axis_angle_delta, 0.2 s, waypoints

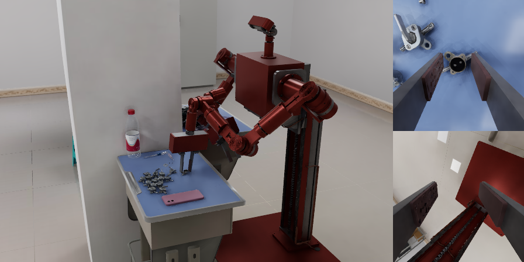R 152 12 31, -22 54 -81, 31 -75 -59, 53. L 393 32 20, 9 -8 -99, -99 -12 -8, 34. Camera 943 1677 830, -32 -88 -34, -94 34 0

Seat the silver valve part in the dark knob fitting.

right position: 0.0 0.0 0.0; rotation: -0.62 0.51 -0.60 0.2; gripper: 5.3
left position: 0.0 0.0 1.2; rotation: -0.26 -0.53 -0.80 0.3; gripper: 3.2
